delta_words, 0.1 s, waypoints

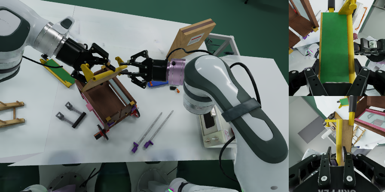R 9 449 326, -91 36 21, 13 72 -68, 31. L -46 456 288, 83 52 -20, 56 -76 33, 73. Camera 868, 17 89 43, 98 -19 0

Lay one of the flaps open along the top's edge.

R right 18 up 6 near 9 tipnear 1 open 1 L away 1 tipaway 0 close 40
